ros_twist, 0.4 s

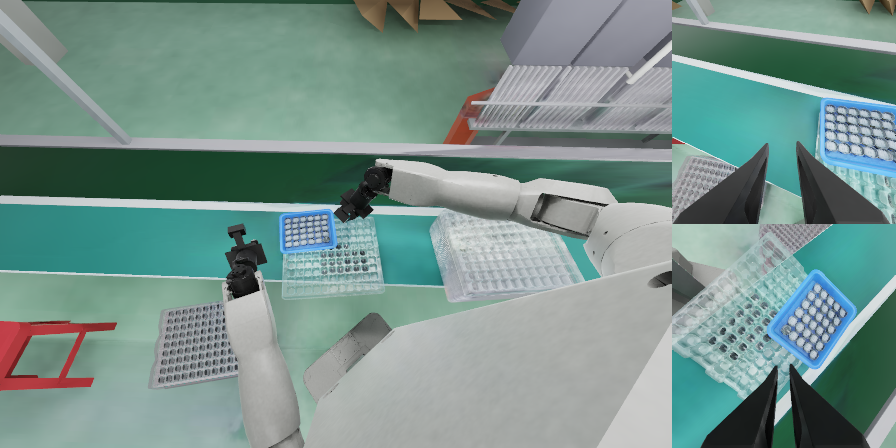R 465 -244 180, 13 46 -88, 97 12 21, 14. L 585 60 182, 73 -24 -64, -36 -93 -5, 32. Base. Head -38 63. Camera 185 10 900, 35 -27 -90, -62 -78 -1

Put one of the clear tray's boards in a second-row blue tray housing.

right_twist: {linear: {x: -0.043, y: 0.014, z: -0.022}, angular: {x: -0.16, y: 0.08, z: 0.66}}
right_gripper: {position: 0.014}
left_twist: {linear: {x: -0.011, y: -0.099, z: -0.018}, angular: {x: -0.02, y: 0.04, z: -0.14}}
left_gripper: {position: 0.031}
cmd_vel: {linear: {x: 0.000, y: 0.000}, angular: {z: 0.000}}
head: {pan: 0.00, tilt: 0.00}
